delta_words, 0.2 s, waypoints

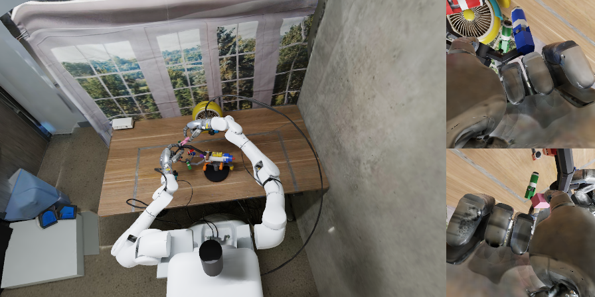R -226 1122 800, -42 83 -36, 50 -11 -86, 14, tips -33 -154 235, -33 -175 236, -11 -149 138, 8 -150 135, 27 -154 126. L -268 1161 762, 55 47 69, -80 9 59, 26, tips -53 149 232, -52 184 233, -27 152 133, -6 155 129, 17 164 122. Camera 1406, -1 84 55, 100 1 0

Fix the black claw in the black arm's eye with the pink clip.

R left 2 tipaway 0 close 14t500500500r500500500 L right 0 tipaway 0 close 26t500500500i500500500r500500500
